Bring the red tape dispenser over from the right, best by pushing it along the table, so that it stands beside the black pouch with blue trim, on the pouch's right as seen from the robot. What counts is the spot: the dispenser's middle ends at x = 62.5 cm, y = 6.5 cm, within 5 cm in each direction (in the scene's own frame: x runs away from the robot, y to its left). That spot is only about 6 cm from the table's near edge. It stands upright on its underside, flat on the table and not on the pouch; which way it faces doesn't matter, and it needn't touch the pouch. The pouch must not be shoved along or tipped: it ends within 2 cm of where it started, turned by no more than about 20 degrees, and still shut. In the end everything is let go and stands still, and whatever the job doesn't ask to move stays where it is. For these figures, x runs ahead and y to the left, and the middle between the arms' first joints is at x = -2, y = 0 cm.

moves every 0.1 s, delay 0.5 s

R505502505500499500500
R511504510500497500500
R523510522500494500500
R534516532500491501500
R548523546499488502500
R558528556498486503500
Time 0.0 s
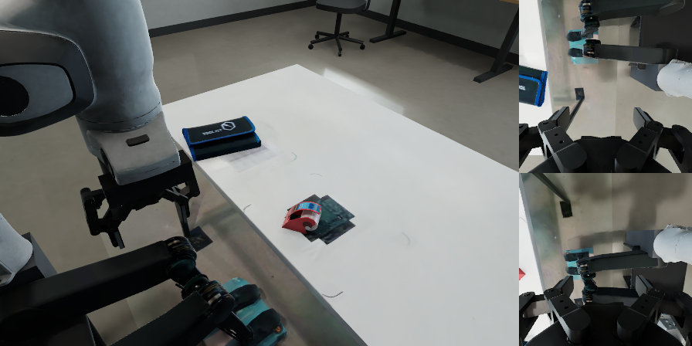C540 R459597333498600499415498447085e360538269 L393591438504600502416504446085e290539372

R564532562498484503500
R567534565498483503500
R567536564498483503500
R567536563498483502500
R566536562498484502500
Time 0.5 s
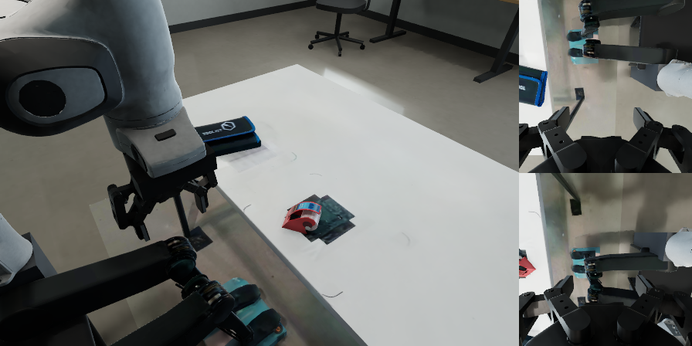C540 R469601342501600501420502440085e369534275 L393591438504600502416504446085e290539372

R565537561498484501500
R565539560498484501500
R565542560498483501500
R564546558498483501500
R563549557498483500500
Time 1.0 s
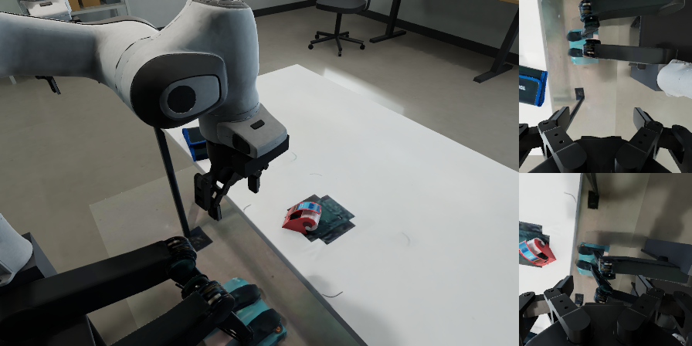C540 R491612363500600501433501426085e395530292 L393591438504600502416504446085e290539372

R557550551498484500500
R551549545498486499500
R542543536498489499500
R534537529498492499500
R525527520498495499500
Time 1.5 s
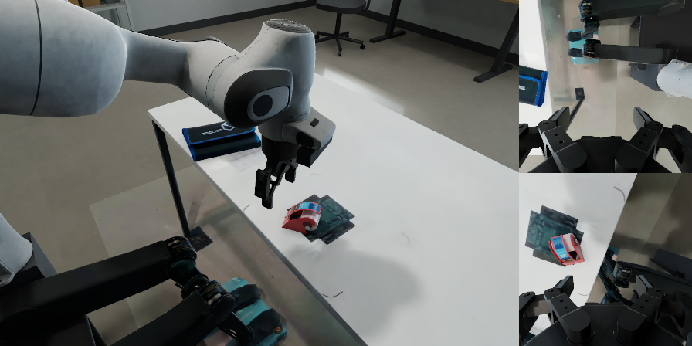C540 R512626383499600502448501415085e419537309 L393591438504600502416504446085e290539372

R518520514498496499500
R512512508498497499500
R508507505498497499500
R506504503498497499500
R505504502498497499500
